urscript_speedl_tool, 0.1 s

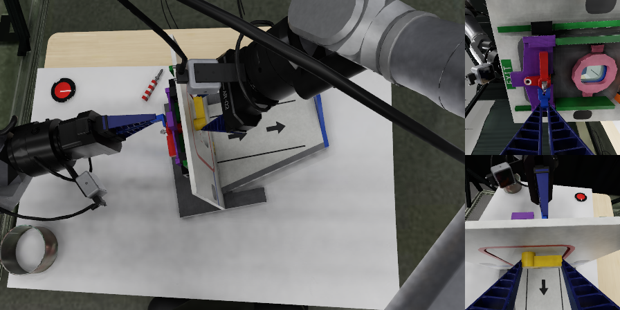R -134 646 215, -75 65 -13, -17 1 99, 55. L -222 650 206, 99 -2 17, 1 100 3, 9. Camera 856, -13 97 21, 99 13 0

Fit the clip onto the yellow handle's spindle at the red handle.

speedl(in_tool([0.000, 0.000, 0.000, 0.00, 0.00, 0.00]), a=5) # right
rq_move(221) # right
speedl(in_tool([0.002, 0.001, -0.004, 0.00, 0.00, 0.00]), a=5) # left
rq_move(255) # left
